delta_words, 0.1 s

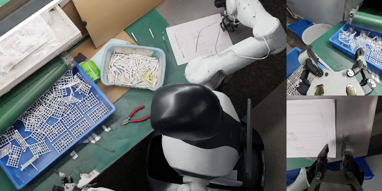R 425 1665 815, 0 100 1, 96 0 28, 41. L -377 1491 37, -94 24 24, 24 -3 97, 120. Camera 1694, 0 96 27, 100 0 0

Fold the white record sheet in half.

R down 5 tipaway 0 close 1
